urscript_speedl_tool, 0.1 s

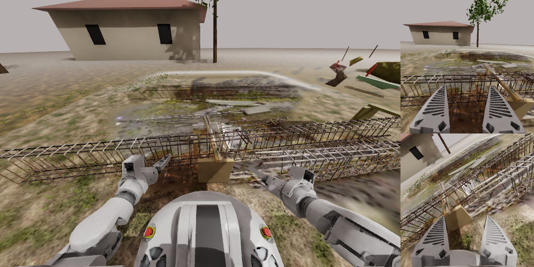R 294 499 303, -1 63 78, 86 40 -31, 119. L -221 434 366, 0 34 94, 100 -3 1, 119. Base. Camera 985, 0 62 78, 100 1 0

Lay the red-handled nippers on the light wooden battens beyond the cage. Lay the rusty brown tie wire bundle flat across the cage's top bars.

speedl(in_tool([0.000, 0.000, 0.000, 0.00, 0.00, 0.00]), a=5) # right
rq_move(3) # right
speedl(in_tool([0.000, 0.000, 0.000, 0.00, 0.00, 0.00]), a=5) # left
rq_move(2) # left
set_base([0.049, 0.000, 0.00])
